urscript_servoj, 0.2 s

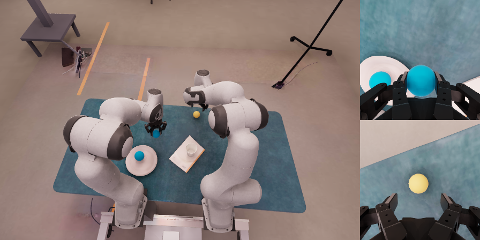R joints -3 23 15 -116 -7 138 -6, 585 -134 113, -1 1 -100, -40 -92 -1, 71. L joints -19 -1 2 -146 -1 131 -80, 374 133 122, -22 6 -97, 29 -95 -13, 40. Camera -198 -39 1205, 53 2 -85, 4 -100 0
servoj([-0.0568, 0.3958, 0.2610, -2.0331, -0.1282, 2.4054, -0.1012]) # right
rq_move(41) # right
servoj([-0.3319, -0.0259, 0.0320, -2.5479, -0.0091, 2.2927, -1.3908]) # left
rq_move(134) # left

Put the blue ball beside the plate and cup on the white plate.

servoj([-0.0441, 0.3991, 0.2502, -2.0248, -0.1506, 2.4065, -0.0797]) # right
rq_move(40) # right
servoj([-0.3170, -0.1345, 0.0374, -2.6680, -0.0253, 2.2040, -1.4393]) # left
rq_move(185) # left
